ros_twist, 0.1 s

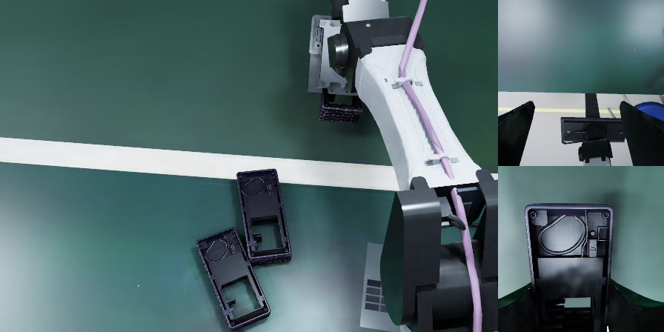R 570 -128 61, 55 0 -84, -1 -100 0, 55. L 273 280 310, 43 1 -90, 1 -100 -1, 87. Camera 69 -33 809, 44 3 -90, 7 -100 0

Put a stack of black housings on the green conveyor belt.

right_twist: {linear: {x: -0.001, y: -0.001, z: -0.006}, angular: {x: 0.00, y: -0.03, z: -0.02}}
right_gripper: {position: 0.050}
left_twist: {linear: {x: 0.000, y: 0.000, z: 0.000}, angular: {x: 0.00, y: 0.00, z: 0.00}}
left_gripper: {position: 0.087}
